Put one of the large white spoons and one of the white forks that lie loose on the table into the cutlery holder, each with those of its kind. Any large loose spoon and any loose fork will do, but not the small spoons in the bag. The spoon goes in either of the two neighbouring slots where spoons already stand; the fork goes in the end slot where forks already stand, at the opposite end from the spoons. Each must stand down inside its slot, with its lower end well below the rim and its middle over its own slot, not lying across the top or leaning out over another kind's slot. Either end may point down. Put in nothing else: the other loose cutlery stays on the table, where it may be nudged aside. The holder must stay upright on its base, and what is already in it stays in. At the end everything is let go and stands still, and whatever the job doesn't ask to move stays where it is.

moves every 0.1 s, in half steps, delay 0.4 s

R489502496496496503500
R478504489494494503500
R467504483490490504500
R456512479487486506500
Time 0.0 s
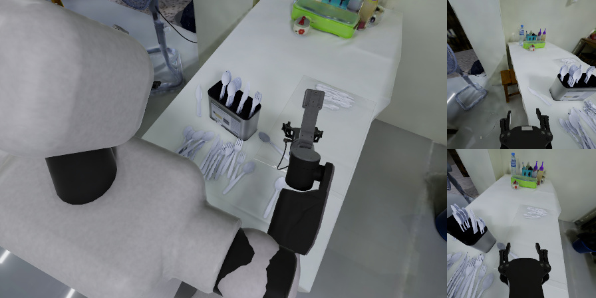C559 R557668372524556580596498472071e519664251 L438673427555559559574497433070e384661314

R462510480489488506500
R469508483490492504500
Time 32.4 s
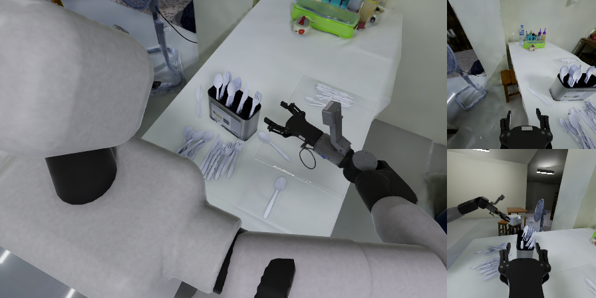C559 R535655377426501567567500574070e577613266 L438673427555559559574497433070e384661314

done
